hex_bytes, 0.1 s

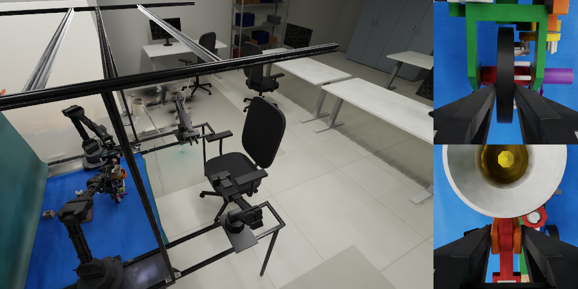R -679 1021 1023, 10 97 -24, -92 0 -38, 21. L -638 1066 837, -10 97 23, 92 0 39, 14. Camera 1182, 0 63 77, 100 0 0

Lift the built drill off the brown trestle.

7F6804823800800800FFF7F6800826800800800FFF
